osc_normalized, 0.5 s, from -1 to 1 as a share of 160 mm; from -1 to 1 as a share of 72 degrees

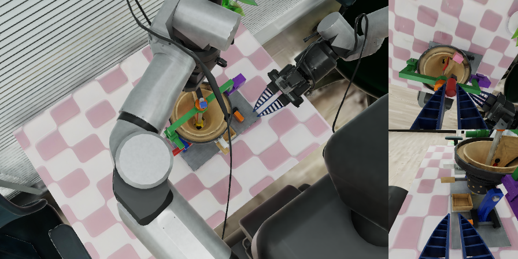R 295 -125 118, -2 87 -49, 100 4 3, 14. L 417 6 295, 2 0 -100, 34 -94 0, 17. Camera 153 208 1120, 20 -15 -97, -59 -81 0

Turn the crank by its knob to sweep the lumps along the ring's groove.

[0.000, 0.000, 0.000, 0.000, 0.000, 0.000, 0.72, -0.023, -0.050, -0.001, 0.000, 0.000, 0.000, 1.00]
